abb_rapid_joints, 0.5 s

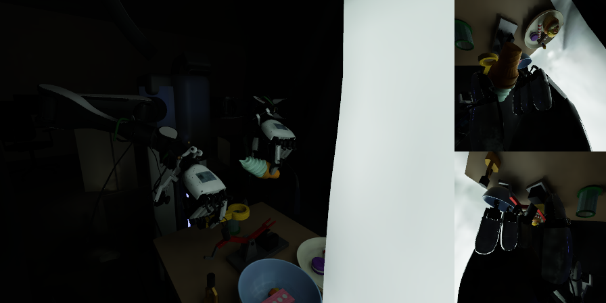R joints -19 -52 34 -76 -43 22, 392 -120 104, -4 62 -78, -100 -4 2, 17, tips 49 90 60, 51 49 64, 27 74 -2, 39 71 -18, 48 69 -36. L joints -4 -47 26 60 57 -21, 378 80 203, 8 -66 -74, 100 9 3, 45, tips 32 -114 65, 36 -35 74, 25 -74 9, 40 -72 -4, 57 -69 -15. Camera 821 -345 411, -81 53 -25, 55 84 0
T_ROB_R: MoveAbsJ [-18.6,-51.8,34.3,-75.6,-43.2,22.1], vmax, fine, tool0;
T_ROB_R: g_MoveTo 17.0;
T_ROB_R: Set_thumb [48.6,90.3,59.6];
T_ROB_R: Set_index [51.0,48.7,64.2];
T_ROB_R: Set_middle [27.3,73.7,-2.4];
T_ROB_R: Set_ring [39.3,71.3,-17.9];
T_ROB_R: Set_little [47.9,68.7,-36.1];
T_ROB_L: MoveAbsJ [-4.1,-46.9,26.0,59.9,56.5,-21.5], vmax, fine, tool0;
T_ROB_L: g_MoveTo 44.9;
T_ROB_L: Set_thumb [31.9,-113.5,65.2];
T_ROB_L: Set_index [35.8,-34.6,73.8];
T_ROB_L: Set_middle [25.2,-74.0,8.7];
T_ROB_L: Set_ring [40.5,-72.4,-4.3];
T_ROB_L: Set_little [57.0,-69.2,-15.4];

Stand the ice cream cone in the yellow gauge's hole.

T_ROB_R: g_MoveTo 0.0;
T_ROB_R: Set_thumb [48.7,90.3,59.5];
T_ROB_R: Set_index [51.0,48.8,64.2];
T_ROB_R: Set_middle [27.2,73.7,-2.4];
T_ROB_R: Set_little [47.8,68.7,-36.2];
T_ROB_L: MoveAbsJ [8.5,-42.0,27.0,80.2,37.8,-56.1], vmax, fine, tool0;
T_ROB_L: g_MoveTo 0.0;
T_ROB_L: Set_thumb [31.8,-114.0,65.2];
